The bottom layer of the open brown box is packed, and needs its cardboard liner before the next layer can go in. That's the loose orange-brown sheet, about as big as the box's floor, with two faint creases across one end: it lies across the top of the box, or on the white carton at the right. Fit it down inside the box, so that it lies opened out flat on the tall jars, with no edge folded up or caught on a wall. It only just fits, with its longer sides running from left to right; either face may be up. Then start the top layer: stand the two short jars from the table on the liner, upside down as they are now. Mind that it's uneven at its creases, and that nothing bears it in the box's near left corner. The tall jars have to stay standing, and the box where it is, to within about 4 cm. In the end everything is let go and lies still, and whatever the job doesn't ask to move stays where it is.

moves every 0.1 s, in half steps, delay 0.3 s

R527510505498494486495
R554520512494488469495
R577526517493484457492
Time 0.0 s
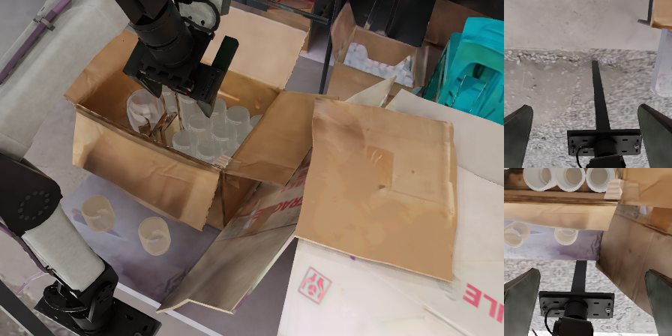C552 R477622379517590541589503455087 L357621442521588543589501454087

R591518519494482445495
R597508518495482438492
R598498516496482435495
R596486512495484434492
R595478510493486433494
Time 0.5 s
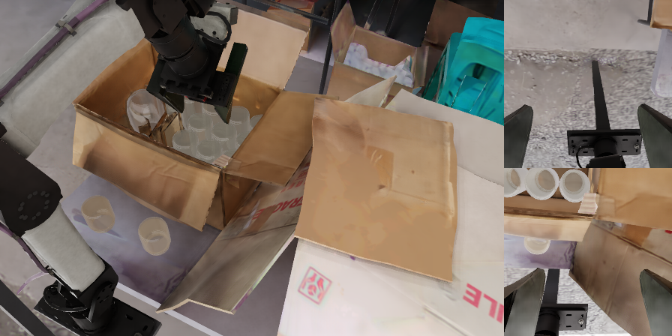C552 R486631381526590536592488463078 L357621442521588543589501454087

R593476505490488432491
R589474502490488432494
R583470498488490433492
R581462497488492433494
R575456491486496432491
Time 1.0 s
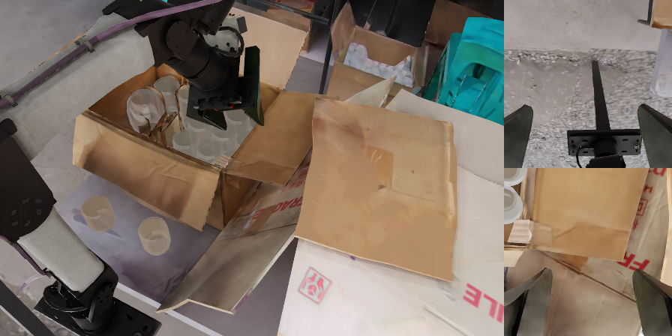C552 R500637382547582533588460475067 L357621442521588543589501454087

R571454487484498433494
R563452479482502433491
R557448475480504434494
R549446468478508435490
R542442463479510437493
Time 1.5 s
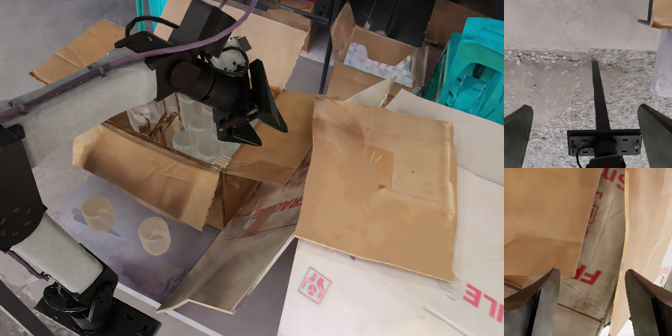C552 R513642380570567525571430491053 L357621442521588543589501454087

R536450474490508450500
R530456488498506463500
R527460496505506473500
R519462498508506479500
R516474497506506484500
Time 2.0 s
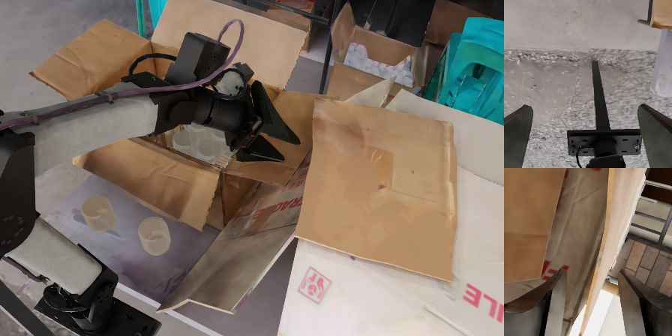C552 R519644374585550515550414506042 L357621442521588543589501454087

R515486495506506489500
R517492494504506489500
R519498493503506492500
R519502493503506492500
R517498494503506492500
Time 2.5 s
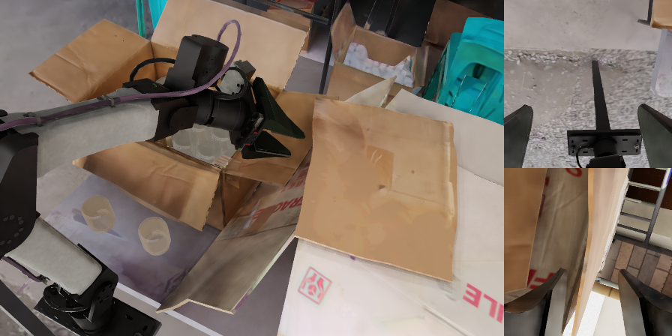C552 R521642376588544517544410504042 L357621442521588543589501454087

R513494494504506494500
R512488497504506494500
R511486495504506494500
R511486495504504494500
R511484495504504494500
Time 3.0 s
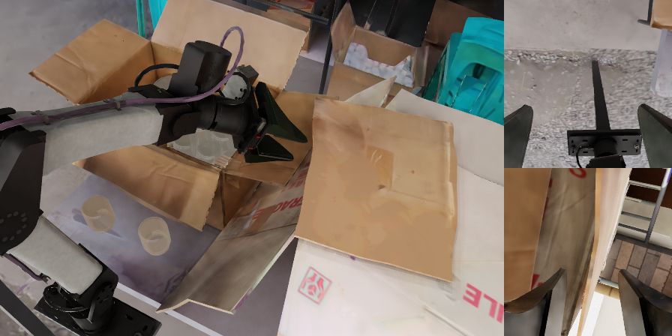C552 R522644375589543516543410504042 L357621442521588543589501454087

R509486496504504494500
R505490497502504495500
R504492498
R501496497
hold
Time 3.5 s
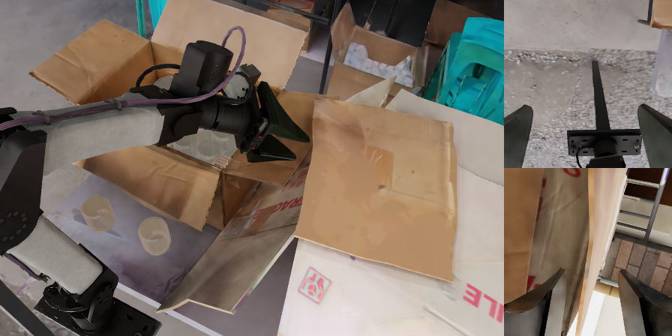C552 R523643375590541516542409503042 L357621442521588543589501454087

hold
hold
hold
R512506503
R525510506
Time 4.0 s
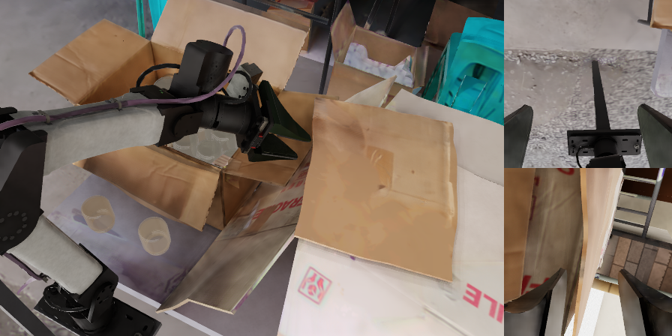C552 R524642375590540515540408502042 L357621442521588543589501454087

R535516508
R538512511
R539504517504494500500
R542500522508492498500
R537494527508492498500
R532492527508492498500
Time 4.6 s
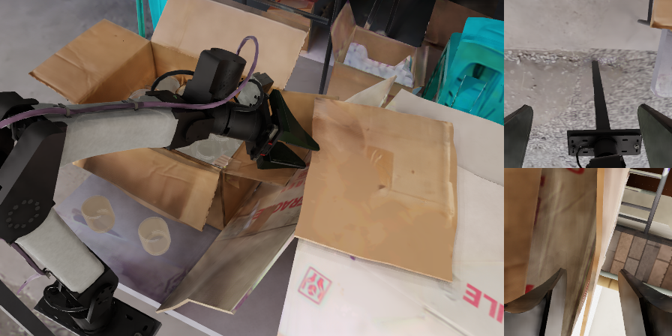C552 R528647373590542510541409504042 L357621442521588543589501454087

R521490526508490498500
R515488522508490498500
R509488520508492498482
R507490519506492499482
R507490519506492499489
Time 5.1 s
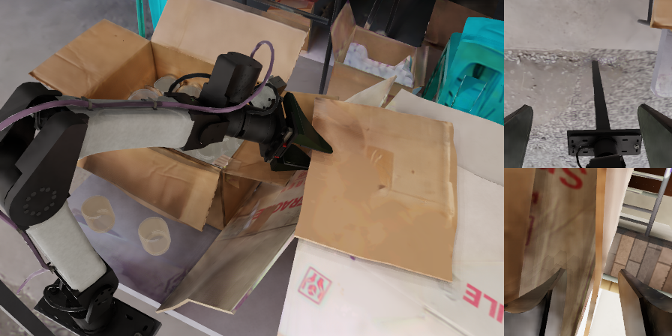C552 R534649374590541510541409503042 L357621442521588543589501454087

R506492517506492499500
R505492515504494500500
R505494511
R503490505503498488483
R501490502504500476483
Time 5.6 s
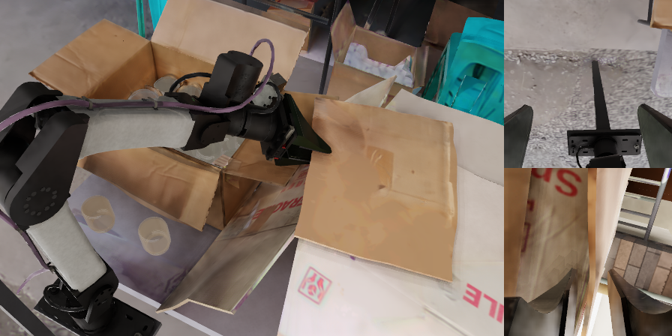C552 R534648375590541513541409503025 L357621442521588543589501454087

R499490498504502467483
R495490494503504463492
R494484492501506473494
R492482493499506485495
R483452497497506484495
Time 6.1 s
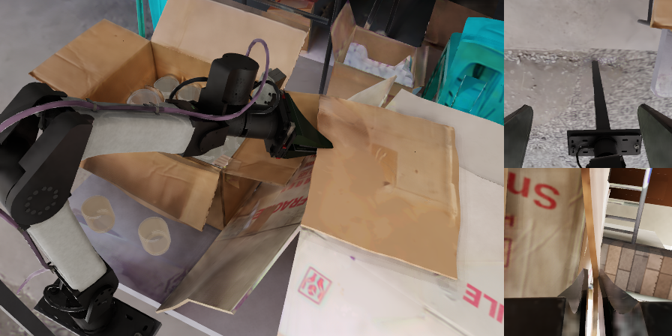C552 R536645377594529517530405500006 L357621442521588543589501454087

R475430498493506481495
R467406500493506475495
R465384496494506472495
R461396512502494475495 L526506514500498487500
R456422529509482481495 L554510530502494475500
